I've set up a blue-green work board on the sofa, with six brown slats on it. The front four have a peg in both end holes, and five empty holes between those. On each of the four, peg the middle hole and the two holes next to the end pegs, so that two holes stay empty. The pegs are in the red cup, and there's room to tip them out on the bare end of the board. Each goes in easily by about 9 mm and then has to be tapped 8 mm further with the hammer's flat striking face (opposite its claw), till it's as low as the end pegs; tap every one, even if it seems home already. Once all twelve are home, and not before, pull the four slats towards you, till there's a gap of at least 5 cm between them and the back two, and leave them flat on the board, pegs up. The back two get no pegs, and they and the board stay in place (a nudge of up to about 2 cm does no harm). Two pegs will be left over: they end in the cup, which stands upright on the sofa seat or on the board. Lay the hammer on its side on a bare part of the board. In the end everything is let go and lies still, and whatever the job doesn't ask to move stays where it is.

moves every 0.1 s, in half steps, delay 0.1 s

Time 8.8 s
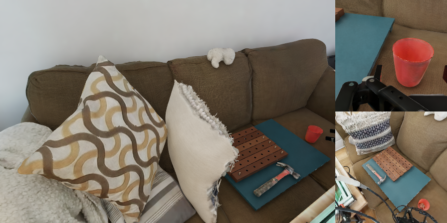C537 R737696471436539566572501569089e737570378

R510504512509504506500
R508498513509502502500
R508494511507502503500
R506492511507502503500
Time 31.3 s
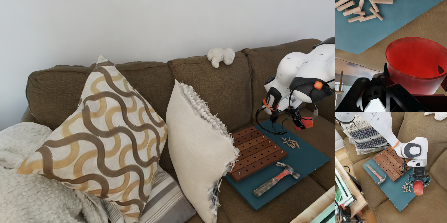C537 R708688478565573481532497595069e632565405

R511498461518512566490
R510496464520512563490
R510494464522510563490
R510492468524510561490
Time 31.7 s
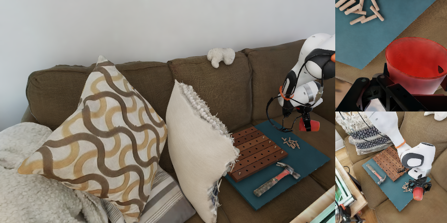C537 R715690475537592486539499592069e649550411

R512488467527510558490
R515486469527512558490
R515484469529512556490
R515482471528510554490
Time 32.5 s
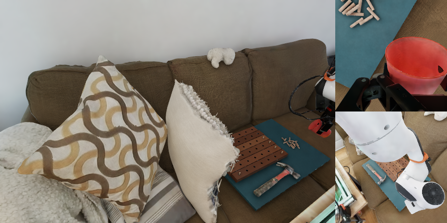C537 R726690471486599510551499586069e695536406

R503498481529512547490
R495502493529512547490
R484508511531512547490
R480518524533512545490
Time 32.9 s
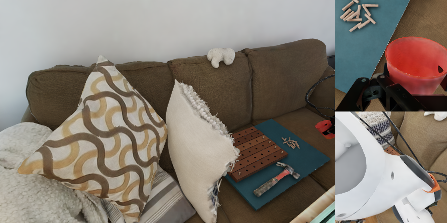C537 R730687470465590526556498583069e716537396

R476528533533514545490
R475534539535514544490
R475536541535516544490
R476536545535516544490e551608466
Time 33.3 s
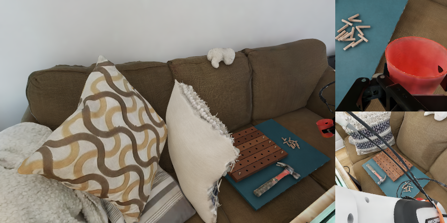C537 R730688474449575543562497578069e728545388

R476536547535516544490e541616470
R479536549535516544490
R477538549535518544490
R478540547534518542490
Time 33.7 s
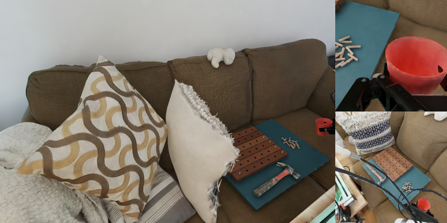C537 R730689481438551560568498573069e735560381

R479550541529516535490
R478558535522512529490
R476568527514510520490
R473570521506506513490
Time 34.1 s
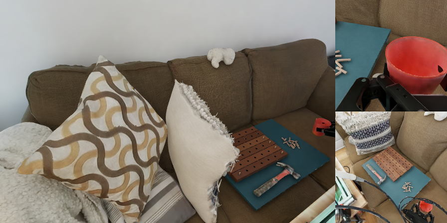C537 R731693484436537567572498569069e736573378

R470562516503504507490e460568528
R468554512e461552532
R467550510
R467548506
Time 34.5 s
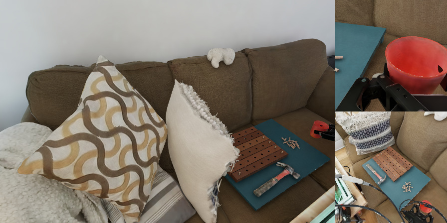C537 R732699486437533570574498567069e733582379

R466546504
R467546500
R467544498494498503490
R467542498494498503490e468526526
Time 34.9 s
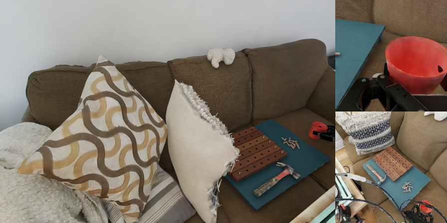C537 R732701486437533570574497568069e732584380

R465540498494498503490e467524529
R463540499494498503490
R463538499
R465536498
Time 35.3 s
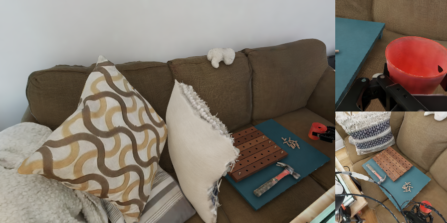C537 R732702486437533570574498568069e730586381

R467534496
R467534496
R467534496
R465532496494498503490
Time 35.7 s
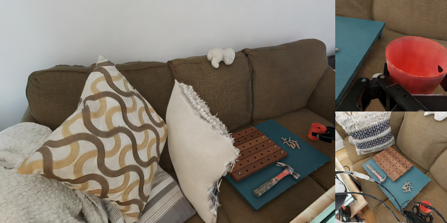C537 R732703486437533570574497568069e729587382

R465532496494498503490e474514523
R465530496494498503490e476512523
R465530496494498503490
R469526498
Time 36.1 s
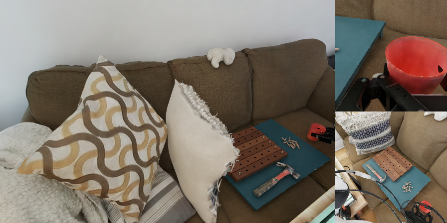C537 R730705486436533569573499568069e728588383

R481516497
R495508497
R505502495
R505502495
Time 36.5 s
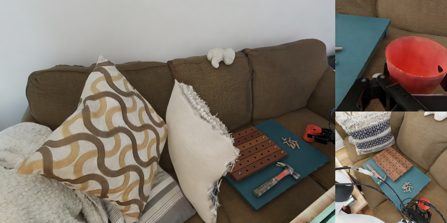C537 R727707486435534568573500569069e726589385

R503502495
R502502498
hold
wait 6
R502502498500502500520
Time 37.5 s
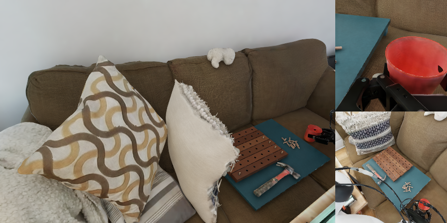C537 R728707486436534569573500568069e726589384

R500502498500500500520
R500502498500500500520
R498500500500500500513
R499494504
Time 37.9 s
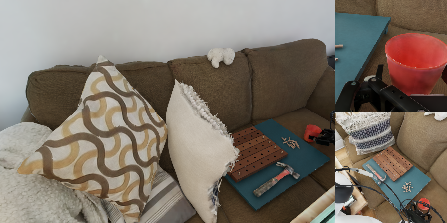C537 R728708485436534569573501568089e726589384

R499492508
R509474496
R520458486
R526438475497500496500e532410506
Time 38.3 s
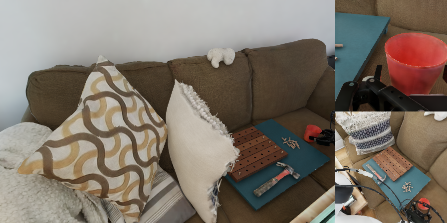C537 R730706485436534570574499568089e727586384

R528422462495498497500e538382505
R519400458486498490500
R510384455479496486500
R487388450469498477460
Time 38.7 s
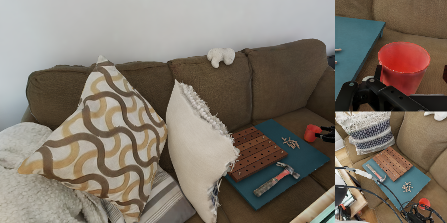C537 R735697484438537569574498567089e730575385

R463400442462498472460
R432426429457496467460
R412446421455496464460
R403458414452496460460
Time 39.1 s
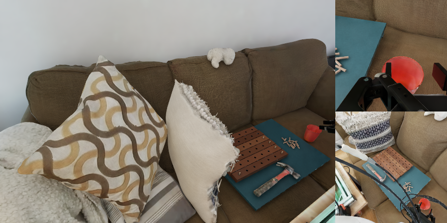C537 R729687480446559560574499567049e726550390

R404460412452496460460
R411458413454496460470
R417454416454498460480
R424452419454500462490
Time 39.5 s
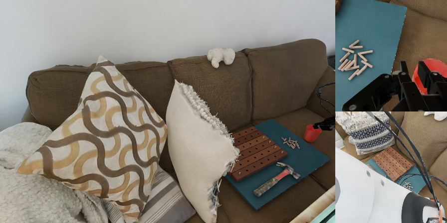C537 R715684473459580544571498570013e713534396

R427450422454502462500
R427450426456502461500
R430452428456500461500
R434454431460500463500
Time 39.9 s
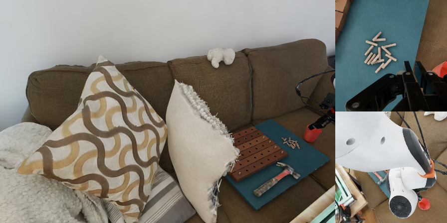C537 R703681465475593525571500571013e694524401

R444456437465500466500
R455460445470502471500
R477466455480504479500
R486468460483504483500
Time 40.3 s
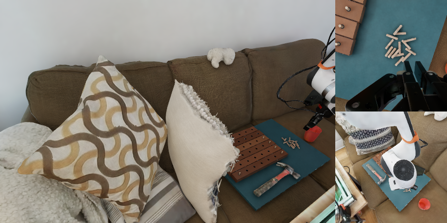C537 R695678461487598513570500572013e678519404

R493470463485504486500
R491472465486502488500
R484472468488502490500
R478474471489502494500
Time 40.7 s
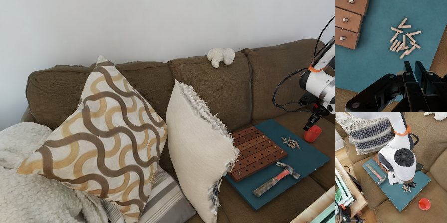C537 R694677459495600507570498571013e668518403

R478474471487502494500
R480474471487502494500
R483474473489502496500
R485476476491502498500
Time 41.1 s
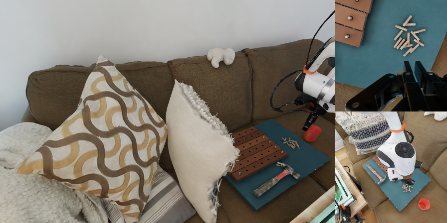C537 R691676457500600503570498572013e661518403

R492478477494504501500
R496480478494504501500
R498480480494504503500
R497480482494502503500
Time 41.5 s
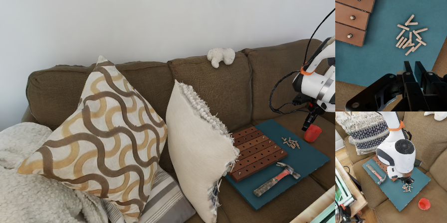C537 R691676456501600502570498571013e658517402

R495480483
R493482485
R494484489
R495490493
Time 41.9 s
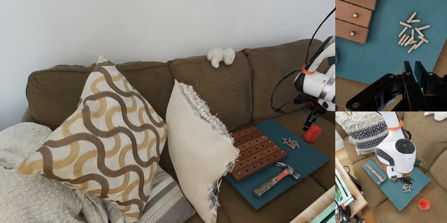C537 R691674455500600500571500571013e658516401

R497496496
hold
R502504502
R503504504
